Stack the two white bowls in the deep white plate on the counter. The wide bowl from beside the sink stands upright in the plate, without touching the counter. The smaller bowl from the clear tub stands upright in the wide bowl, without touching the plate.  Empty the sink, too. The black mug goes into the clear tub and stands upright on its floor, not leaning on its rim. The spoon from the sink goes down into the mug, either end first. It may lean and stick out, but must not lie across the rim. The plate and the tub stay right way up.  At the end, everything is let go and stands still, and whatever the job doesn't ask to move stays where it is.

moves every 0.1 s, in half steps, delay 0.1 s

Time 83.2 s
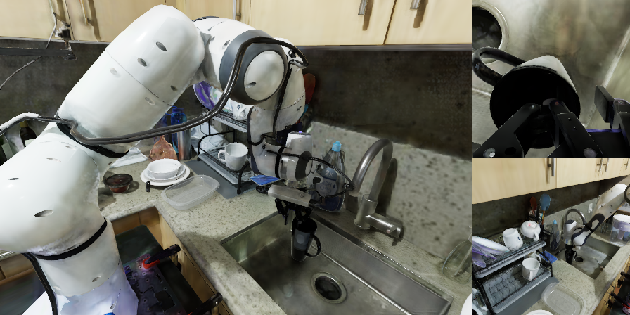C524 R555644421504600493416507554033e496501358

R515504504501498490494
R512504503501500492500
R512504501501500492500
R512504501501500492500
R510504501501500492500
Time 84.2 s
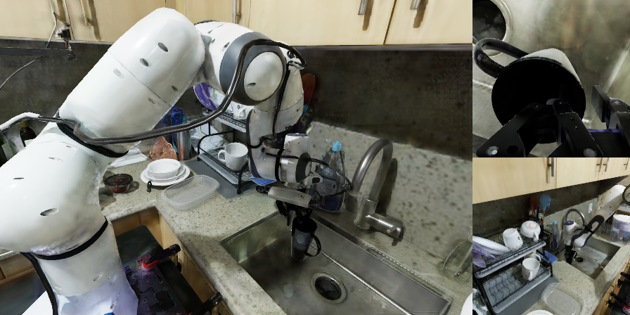C524 R557646422508599494416510554027e496502360

R498498496500500500472
R496498496500500502476
R496498496500500502486
R498496498500500500493
R498496498500500500493
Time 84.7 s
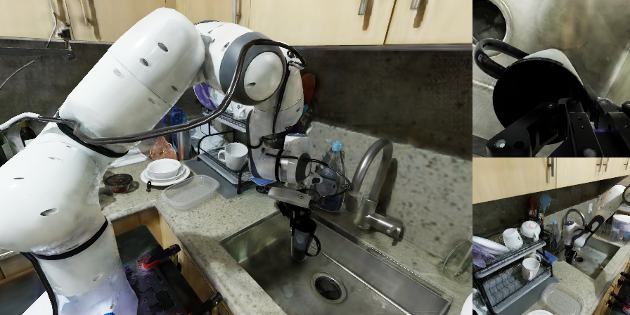C524 R557646422508599494416510554007e496502360

R498496498500500500493
R498496498
R498496496
R498496496
R498496498
R498496498
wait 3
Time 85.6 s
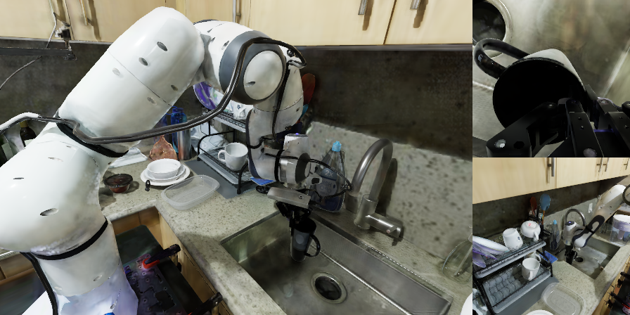C524 R557646421508599494416510553007e496502360

hold
hold
R502496500
R502496500
hold
R502496500
R502496502
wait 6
R498480500
R498460500
R491416493498508502493
